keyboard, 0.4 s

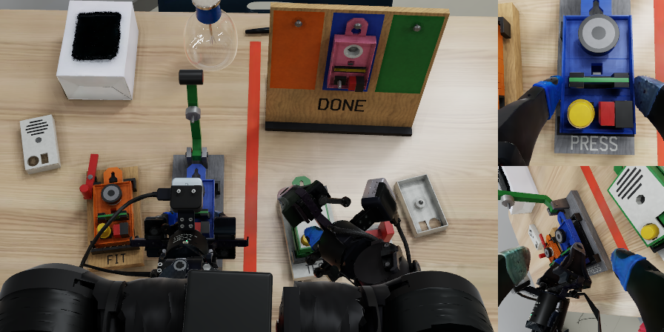R 67 859 330, -45 63 63, 50 76 -41, 71. L -84 957 360, 0 71 71, 100 0 0, 60. Camera 1012, 0 91 42, 100 0 0

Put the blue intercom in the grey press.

L> a1 f9 w1 x41
